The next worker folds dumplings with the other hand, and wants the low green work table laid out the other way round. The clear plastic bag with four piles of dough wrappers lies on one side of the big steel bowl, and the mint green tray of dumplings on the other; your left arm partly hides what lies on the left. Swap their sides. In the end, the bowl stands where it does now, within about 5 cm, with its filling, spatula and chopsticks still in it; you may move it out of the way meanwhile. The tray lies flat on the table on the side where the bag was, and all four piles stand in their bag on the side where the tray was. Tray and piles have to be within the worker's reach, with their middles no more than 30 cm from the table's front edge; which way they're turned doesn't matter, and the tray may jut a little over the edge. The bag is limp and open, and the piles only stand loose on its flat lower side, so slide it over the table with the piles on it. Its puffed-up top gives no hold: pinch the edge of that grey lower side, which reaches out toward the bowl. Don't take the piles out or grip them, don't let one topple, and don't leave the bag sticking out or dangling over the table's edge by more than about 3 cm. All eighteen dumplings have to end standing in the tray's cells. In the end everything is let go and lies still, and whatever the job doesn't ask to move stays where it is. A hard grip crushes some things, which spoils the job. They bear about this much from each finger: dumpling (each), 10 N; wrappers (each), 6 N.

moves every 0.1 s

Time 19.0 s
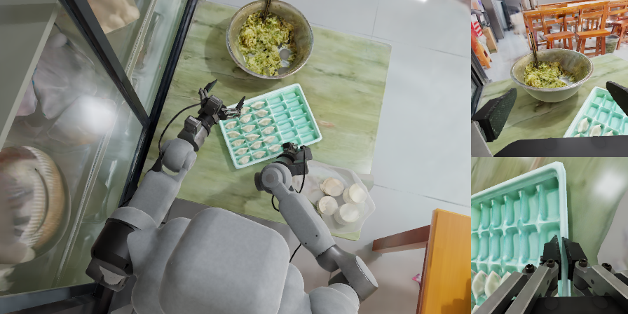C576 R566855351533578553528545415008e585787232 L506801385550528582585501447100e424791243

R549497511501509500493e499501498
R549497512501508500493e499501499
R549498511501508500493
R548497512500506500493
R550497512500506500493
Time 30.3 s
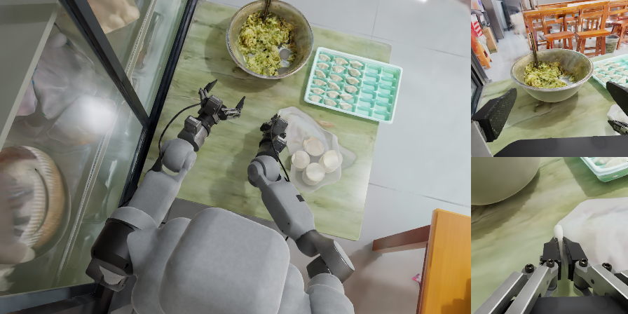C576 R546856383523556580587525458008e570790243 L506801385550528582585501447100e424791243

R478501534502498505492
R474501529502495506492
R472500525503493505492
R469501518502492504492e496493519
R465501514501491504492e498492517
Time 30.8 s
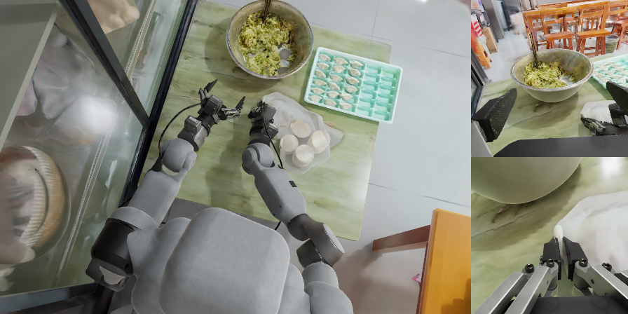C576 R531857395508555583588534468008e564787254 L506801385550528582585501447100e424791243

R464498510501489503493
R463499506501489502493
R464501501501489501493
R463501498500488501493
R465500496500488500493
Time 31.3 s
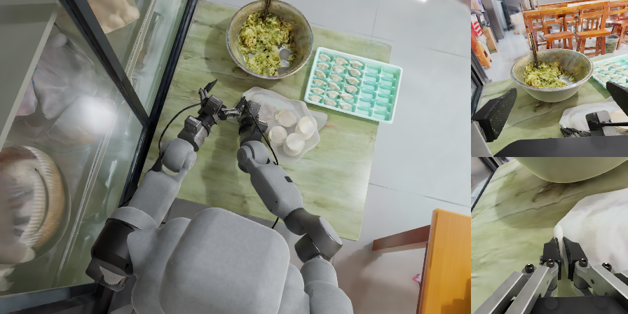C576 R513857397490554584592537487008e563786258 L506801385550528582585501447100e424791243

R466498495500489500493
R464499492500489500493e504495507
R464498490501488500493e505495507
R465497489501487500493
R467499487500488500493
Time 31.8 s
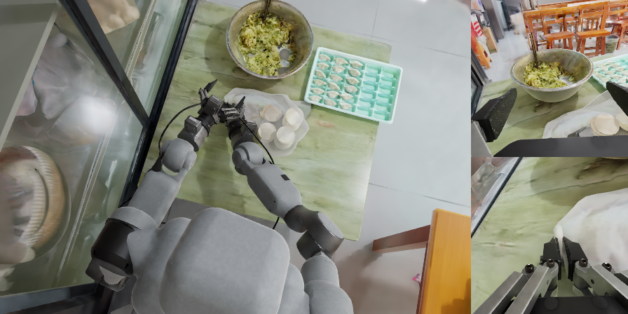C576 R496857393473554580593537506008e564784260 L506801385550528582585501447100e424791243

R468499485500488500493
R467498484500488500493
R469498483501488500493
R469498482501489500493
R470500479500489499493
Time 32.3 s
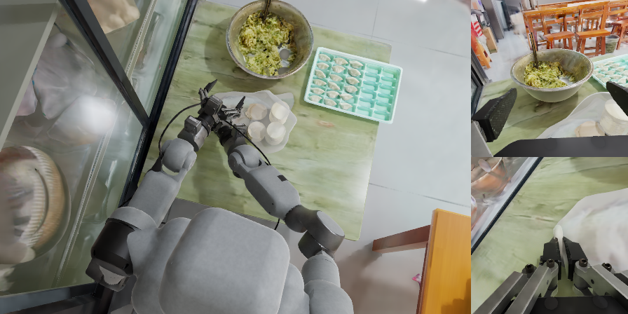C576 R481857384458554573590537524008e565783261 L506801385550528582585501447100e424791243

R470499478501489498493
R471498478501489498493
R471499476501489498493
R472498476501489498493
R472499474501489498493
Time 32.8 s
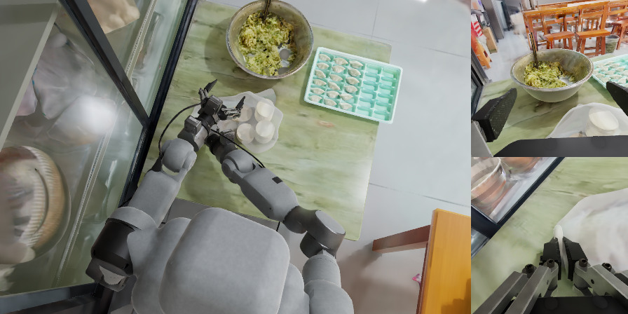C576 R467857373448555565585532541008e565783261 L506801385550528582585501447100e424791243

R473498474502490498493
R473499472502490498493
R473499471501490498493
R473499470501490498493
R474498470502490498493
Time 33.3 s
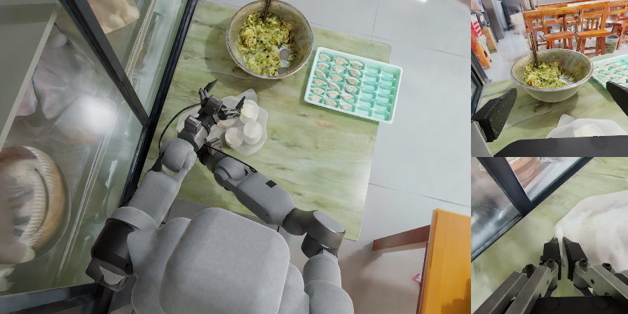C576 R455856361440556557579527556008e566783261 L506801385550528582585501447100e424791243

R474499469502490498493
R475499468502491499493
R474499467501491499493
R474499466501490499493
R474499465501490500493e496506491
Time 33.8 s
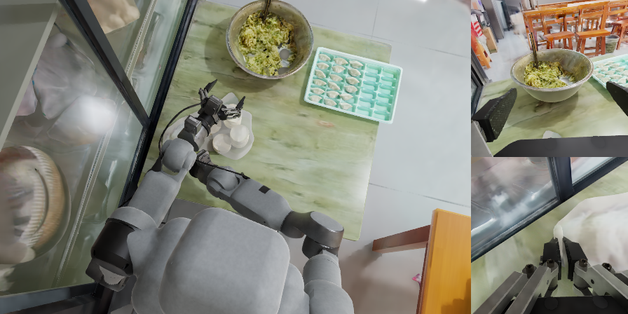C576 R444857346434556549569522568008e566783261 L506801385550528582585501447100e424791243

R476499465500490500493e496507490
R477499465499491501493
R479497467500490501493
R481499465500490501493
R484499465500490500493
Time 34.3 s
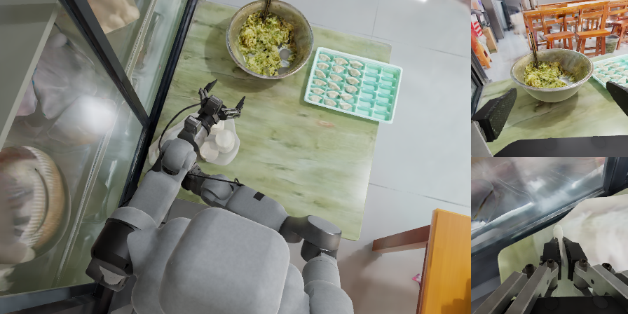C576 R434856330426556538557522579008e565784259 L506801385550528582585501447100e424791243

R487499466500490500493e501504492
R489499467500490501493e502504491
R491499468499492501493
R494500472499492500493
R494499475499493501493
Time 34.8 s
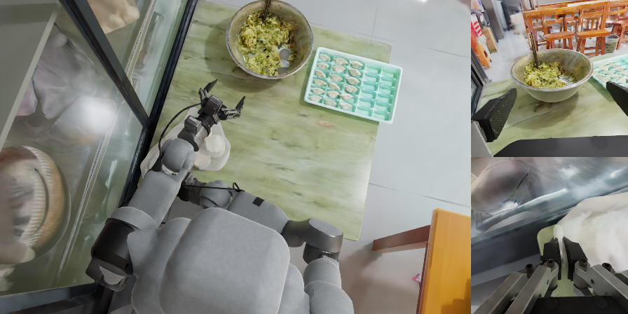C576 R430856316421556526544523587008e567785257 L506801385550528582585501447100e424791243

R497499484500495501493
R499500488500497500493
R499500493e500503494
R498501495e498504493
R498500496
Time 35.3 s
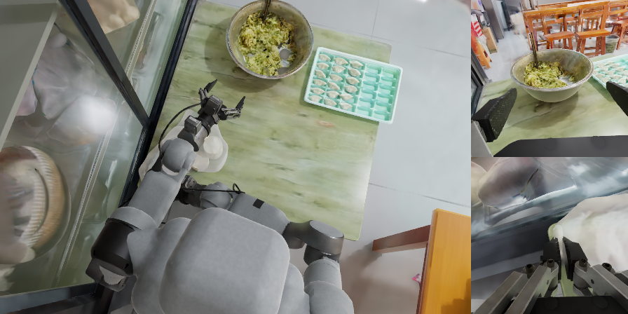C576 R429857313421556523541522588008e567786256 L506801385550528582585501447100e424791243

R499500497
R499500498
R499500498
R499500498
R499500498
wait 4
R501500500500499500523
R501499500500499500523
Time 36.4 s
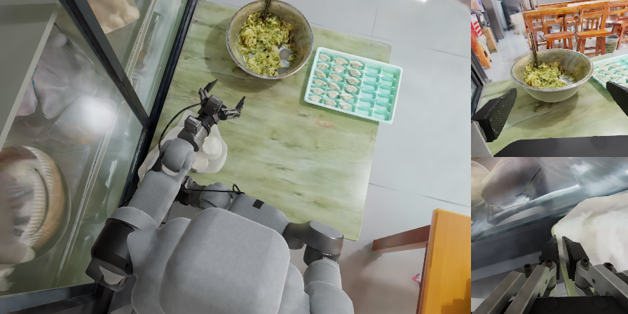C576 R429857312420556522540523589018e567786256 L506801385550528582585501447100e424791243

R502500501500500500519
R502500501500500500506
hold
hold
hold
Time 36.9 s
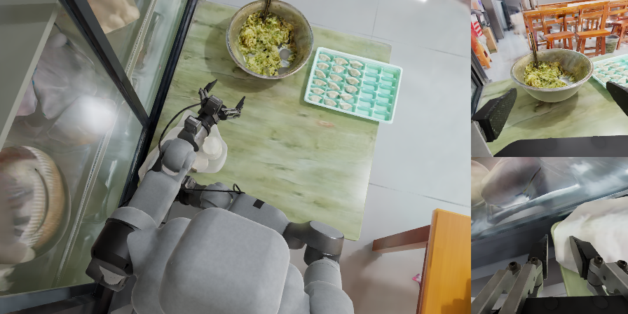C576 R429857312420556522540523589030e568786255 L506801385550528582585501447100e424791243

hold
R506495499
R512490497
R524481495
R532473493
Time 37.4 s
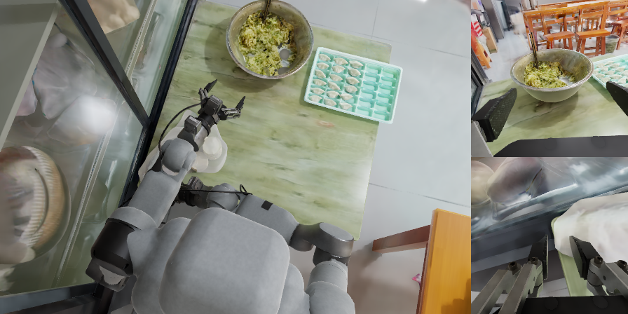C576 R436852310420556522540523588030e575784253 L506801385550528582585501447100e424791243

R537468492e540492481
R536465490e539491478
R535466492500502502500
R535469493500504502500
R539475501498510502500
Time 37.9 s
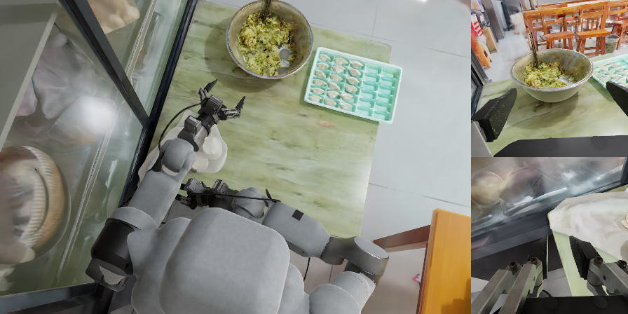C576 R456838307421556525545524586030e594779242 L506801385550528582585501447100e424791243

R542479506495515504500
R550481509493520506500
R558480512492524506500
R561481514492526506500
R560481515492525506500
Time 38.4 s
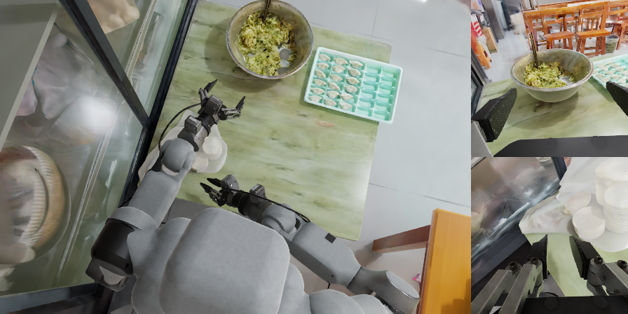C576 R484829313431554548571540558030e607773220 L506801385550528582585501447100e424791243

R560485516492525506500e510490451
R561486518493525506500e505491455
R560489518492526507500
R561491520492526506500
R560493521492525506500
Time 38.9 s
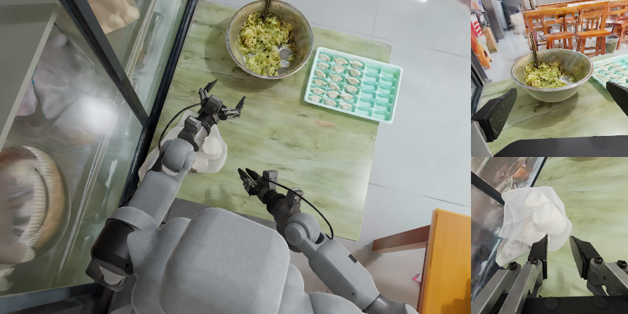C576 R516824323451556567583554515030e610768202 L506801385550528582585501447100e424791243

R560495522492525506500
R561497524492525505500e492504485
R559498524492525505500e488509488
R559500525492526506500
R559502527492526506500
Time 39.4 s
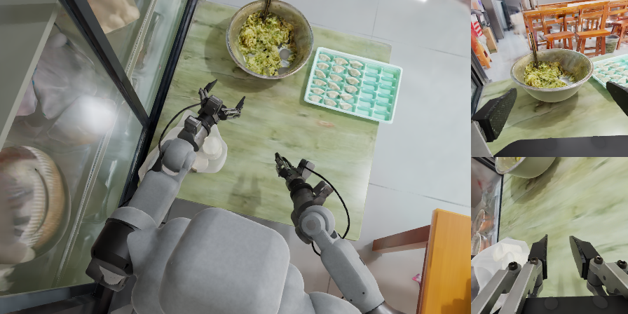C576 R546824334478563574573561469030e607770198 L506801385550528582585501447100e424791243

R560505528492526505500
R560506530493526505500
R560507532493525506500e477525522
R560510532492525506500e474526529
R560512533492526506500
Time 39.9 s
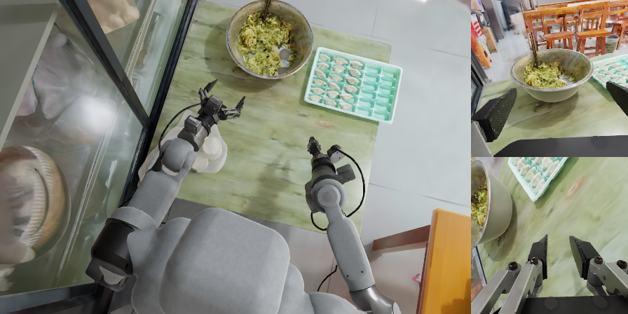C576 R575828348503573568544560433030e598780209 L506801385550528582585501447100e424791243

R560513534492527505500
R559516535492527505500
R558518536492526506500
R558521535491526506500
R559522536491526506500e479495568
